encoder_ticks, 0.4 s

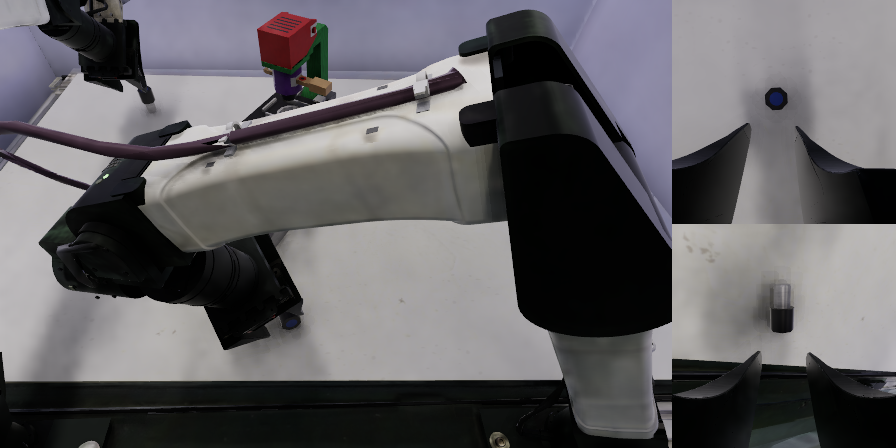R joints 77 121 98 -74 27 52, 131 26 63, 41 -22 -88, 37 -85 38, 45. L joints 4 136 119 -28 6 4, 607 333 84, 70 -5 -71, -5 -100 2, 44. Camera -85 -25 483, 64 -4 -76, -3 -100 3
2924,3427,3159,1205,2352,2635,45,2090,3596,3398,1728,2115,2090,44

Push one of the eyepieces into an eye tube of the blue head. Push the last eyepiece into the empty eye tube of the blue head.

2914,3428,3127,1250,2356,2624,45,2082,3630,3425,1737,2095,2074,45
